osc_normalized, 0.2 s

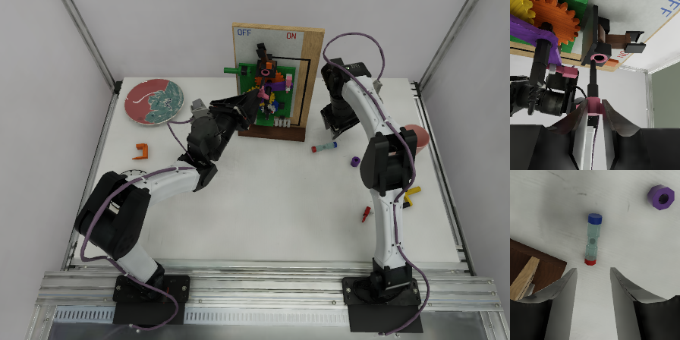R 462 -209 109, 14 -26 -96, -93 -37 -3, 40. L 420 30 307, 91 -40 9, 5 32 95, 16. Camera -169 18 962, 49 2 -87, 1 -100 -1

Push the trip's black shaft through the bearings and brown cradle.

[0.025, -0.034, -0.176, 0.008, 0.016, -0.024, 0.11, 0.000, 0.000, 0.000, 0.000, 0.000, 0.000, 1.00]
